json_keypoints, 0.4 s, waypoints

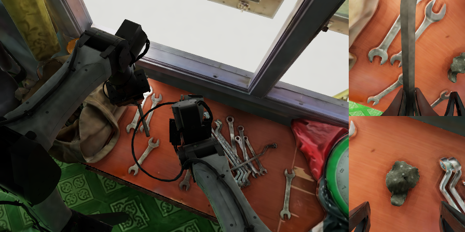R 375 17 81, 52 20 -83, 35 -94 -1, 66. L 373 172 140, 3 -14 -99, 62 -77 13, 9. Camera 147 -20 767, 33 12 -94, 34 -94 0
{"right": {"points": [312.8, -6.3, 181.3, 359.8, 57.8, 81.7, 389.7, -22.9, 81.0]}, "left": {"points": [369.4, 189.2, 258.6, 381.7, 161.0, 141.7, 363.4, 183.7, 138.0]}}

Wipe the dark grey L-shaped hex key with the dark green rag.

{"right": {"points": [314.3, -5.7, 179.1, 361.6, 57.7, 79.1, 391.4, -22.8, 79.0]}, "left": {"points": [366.3, 189.3, 274.0, 380.9, 163.6, 157.3, 368.6, 179.0, 154.0]}}
